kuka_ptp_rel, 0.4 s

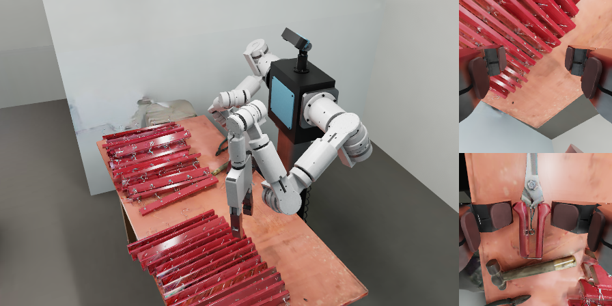R joints 151 -109 28 88 -125 122 -15, 251 -42 30, 3 1 -100, 97 22 3, 26. L joints -148 -74 113 -107 -70 148 -22, 436 430 204, -9 -2 -100, -67 -73 7, 102. Camera 871 1474 1298, -28 -78 -56, -94 34 0

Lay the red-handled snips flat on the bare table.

R: PTP_REL {A1 -0.22, A2 0.14, A3 0.91, A4 -0.03, A5 -0.12, A6 -0.26, A7 1.81}
R: GRIP(14.9)
